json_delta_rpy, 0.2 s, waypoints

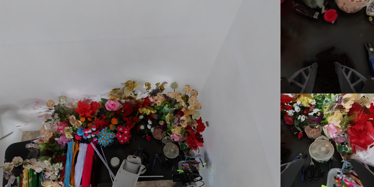R 255 -213 173, 81 9 -58, 14 -99 3, 82. L 364 21 38, 45 -21 -87, -39 -92 2, 29. Camera 28 1 1495, 47 0 -88, -5 -100 -2

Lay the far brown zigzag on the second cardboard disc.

{"left": {"position": {"x": -55.0, "y": 0.4, "z": 1.6}, "rotation": {"roll": 0.1, "pitch": -0.1, "yaw": -7.5}, "grip": 0.23}}
